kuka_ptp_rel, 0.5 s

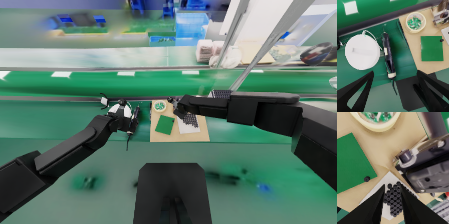R joints -50 18 94 -73 -56 -15 59, 541 -50 40, 16 3 -99, 77 -62 10, 33. L joints 6 -46 -42 113 41 30 -53, 454 239 126, 47 -13 -87, -27 -96 0, 99. Torso joints 20. Base. Camera 216 27 632, 50 0 -87, 0 -100 0

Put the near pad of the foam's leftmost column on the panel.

R: PTP_REL {A1 -0.35, A2 0.18, A3 1.32, A4 0.32, A5 0.04, A6 9.11, A7 -2.09}
R: GRIP(34.1)
L: GRIP(100.0)
